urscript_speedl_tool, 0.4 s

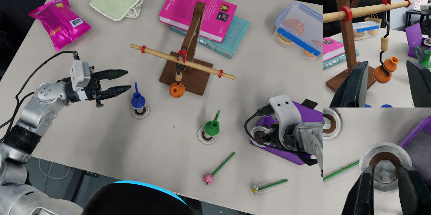R 260 576 157, -17 94 30, 97 10 24, 19. L -87 492 265, 97 -1 25, 25 1 -97, 34. Camera 693, 0 93 37, 100 0 0

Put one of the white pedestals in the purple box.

speedl(in_tool([0.010, 0.068, 0.028, -0.09, 0.03, 0.25]), a=5) # right
rq_move(237) # right
speedl(in_tool([0.000, 0.000, 0.000, 0.00, 0.00, 0.00]), a=5) # left
rq_move(151) # left
